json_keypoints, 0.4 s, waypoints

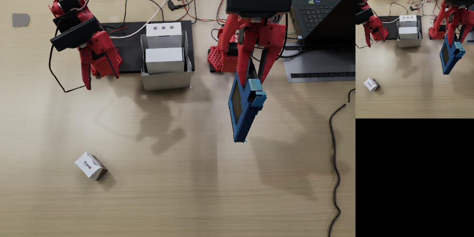R 131 -117 171, 56 34 -75, -51 86 0, 58. L 203 160 267, 81 -8 -58, 10 100 -1, 21. Camera 397 30 605, -35 1 -94, 4 100 -1
{"right": {"points": [63.2, -157.0, 261.7, 150.8, -150.2, 171.1, 110.9, -83.2, 171.1]}, "left": {"points": [105.9, 170.0, 336.4, 205.1, 180.6, 266.6, 201.2, 139.9, 266.9]}}

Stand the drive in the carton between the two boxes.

{"right": {"points": [63.2, -157.0, 261.7, 151.0, -150.4, 171.1, 110.8, -82.9, 171.2]}, "left": {"points": [52.9, 148.9, 345.4, 153.9, 109.1, 293.1, 144.8, 91.3, 293.0]}}
